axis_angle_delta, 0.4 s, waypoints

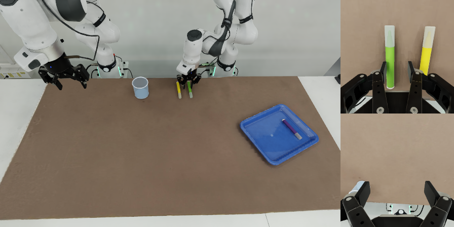R 535 -370 331, -7 2 -100, 4 -100 -2, 88. L 251 116 26, -1 0 -100, 7 -100 0, 42. Camera 1051 -32 875, -58 3 -81, 4 100 2

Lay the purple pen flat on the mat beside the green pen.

left position: 4.1 7.8 5.9; rotation: -0.01 -0.29 0.96 2.4; gripper: 4.2
